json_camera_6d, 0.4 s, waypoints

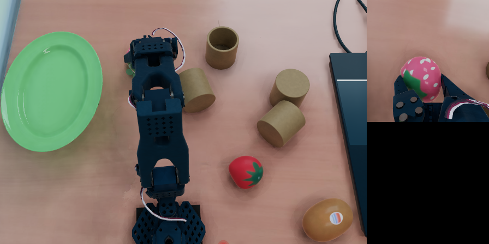R -63 -117 747, -7 -6 100, 99 -10 6, 49. Camera 650, 0 -45 -89
{"arm": {"position": [-0.063, -0.117, 0.747], "rotation": [-0.096, -0.993, -0.069, 0.993, -0.100, 0.065], "gripper": 0.049}}

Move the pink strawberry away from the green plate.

{"arm": {"position": [-0.055, -0.115, 0.749], "rotation": [-0.073, -0.995, -0.071, 0.996, -0.077, 0.053], "gripper": 0.084}}
